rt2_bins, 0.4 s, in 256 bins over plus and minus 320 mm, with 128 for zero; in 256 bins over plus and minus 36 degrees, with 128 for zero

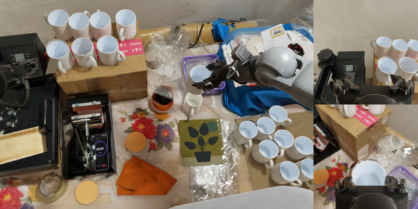R 549 -215 302, 44 44 -78, 73 -68 3, 76. L 604 332 463, 77 -4 -64, -6 -100 0, 89. Camera 110 17 1087, 42 -7 -91, -18 -98 0

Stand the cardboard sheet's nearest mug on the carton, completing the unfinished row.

0 152 134 136 116 123 143 84 128 128 128 128 128 128 0
